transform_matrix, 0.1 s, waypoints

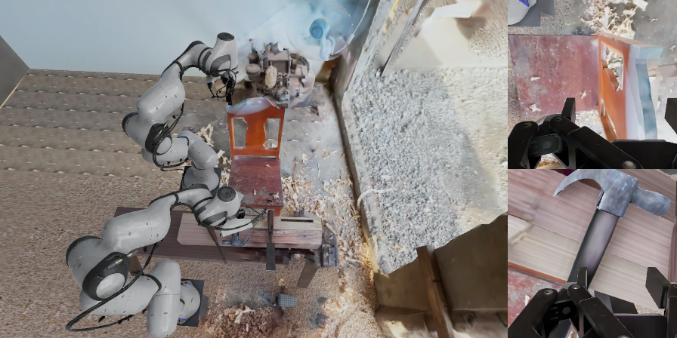R 194 18 190, -3 1 -100, -92 -39 3, 63. L 149 599 440, -2 3 -100, 1 100 3, 88. Camera 333 -379 1391, -3 51 -86, 100 7 0
right matrix: 0.393 -0.919 -0.034 0.194 -0.919 -0.394 0.014 0.018 -0.026 0.026 -0.999 0.190; gripper: 0.063
left matrix: -1.000 0.007 -0.016 0.149 0.006 1.000 0.030 0.599 0.017 0.030 -0.999 0.440; gripper: 0.088

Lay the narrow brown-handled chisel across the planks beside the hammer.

right matrix: 0.495 -0.869 -0.005 0.130 -0.869 -0.495 0.000 -0.004 -0.003 0.004 -1.000 0.184; gripper: 0.062
left matrix: -1.000 0.010 -0.024 0.149 0.009 0.999 0.041 0.599 0.024 0.041 -0.999 0.440; gripper: 0.089
